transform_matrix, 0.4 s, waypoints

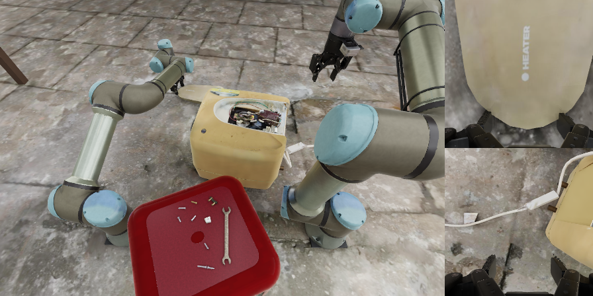R 451 -377 399, -1 0 -100, -17 99 0, 70. L 883 300 15, 1 -11 -99, -95 31 -5, 80. Camera -271 1 888, 61 1 -79, 1 -100 -1
right matrix: -0.986 -0.167 -0.007 0.451 -0.167 0.986 0.002 -0.377 0.007 0.003 -1.000 0.399; gripper: 0.070
left matrix: -0.315 -0.949 0.012 0.883 -0.943 0.312 -0.113 0.300 0.104 -0.047 -0.994 0.015; gripper: 0.080

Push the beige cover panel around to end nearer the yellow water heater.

right matrix: -0.986 -0.166 -0.008 0.451 -0.166 0.986 0.002 -0.377 0.008 0.003 -1.000 0.399
left matrix: -0.326 -0.945 -0.005 0.877 -0.935 0.324 -0.146 0.276 0.140 -0.043 -0.989 0.014
